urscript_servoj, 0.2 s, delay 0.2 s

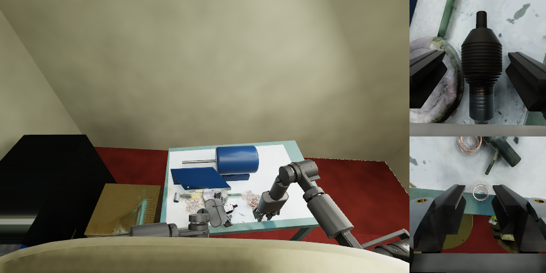R joints -70 87 71 -70 9 88 6, 460 -242 30, 0 0 -100, 18 -98 0, 29. L joints -104 -115 165 -37 23 41 -18, 500 -82 26, 46 -33 -83, -87 -34 -35, 63. Torso joints 433. Base. Camera 115 -2 894, 69 3 -72, 3 -100 -1
servoj([-1.2228, 1.5136, 1.2428, -1.2269, 0.1649, 1.5416, 0.1054]) # right
rq_move(158) # right
servoj([-1.8170, -2.0085, 2.8725, -0.6447, 0.4065, 0.7080, -0.3169]) # left
rq_move(49) # left
set_torso([0.433])
set_base([0.000, 0.000, 0.0000])

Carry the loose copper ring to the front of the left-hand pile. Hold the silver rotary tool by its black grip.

servoj([-1.2252, 1.5136, 1.2428, -1.2167, 0.1646, 1.5271, 0.1039]) # right
rq_move(152) # right
rq_move(41) # left
set_base([0.000, 0.000, -0.0001])
